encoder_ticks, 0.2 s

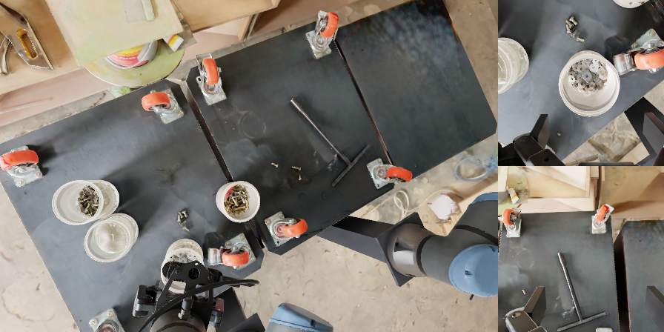R joints -72 -53 -112 -76 82 16, 370 -339 561, 50 2 -86, -1 -100 -3, 88. L joints -55 -58 -141 -71 90 75, 277 314 267, 0 0 -100, -65 -76 0, 88. Camera 456 212 829, -3 -23 -97, -43 -87 22
1225,1445,778,1180,2985,2227,88,1419,1385,449,1239,3071,2897,88

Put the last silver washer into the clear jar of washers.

done
